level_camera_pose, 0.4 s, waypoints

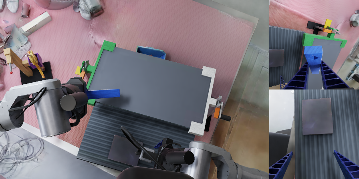R 66 1003 50, -45 89 8, 29 7 96, 103. L -161 804 249, 4 92 38, -3 -38 93, 28. Camera 1105, 0 95 32, 100 0 0
R517751263455589508529507596103 L460701312504592538497462593028

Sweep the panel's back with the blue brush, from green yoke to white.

L447700312499591542507459591000
